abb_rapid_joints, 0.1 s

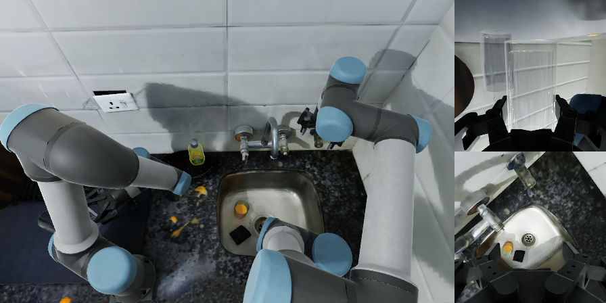R joints -205 -117 116 -90 -91 17, 332 -316 312, 1 -2 -100, -66 -75 1, 85. L joints -211 -68 135 -67 -65 0, 197 466 111, -57 82 -1, -82 -57 -1, 57. Camera -137 -1 1042, 52 -3 -86, -6 -100 0
T_ROB_R: MoveAbsJ [-204.5,-116.8,116.0,-90.0,-90.7,16.8], vmax, fine, tool0;
T_ROB_R: g_MoveTo 84.9;
T_ROB_L: MoveAbsJ [-211.0,-68.2,135.1,-67.3,-65.5,-0.4], vmax, fine, tool0;
T_ROB_L: g_MoveTo 57.1;

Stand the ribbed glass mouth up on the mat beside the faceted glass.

T_ROB_L: MoveAbsJ [-210.9,-67.2,135.1,-67.9,-65.9,0.3], vmax, fine, tool0;
T_ROB_L: g_MoveTo 39.8;
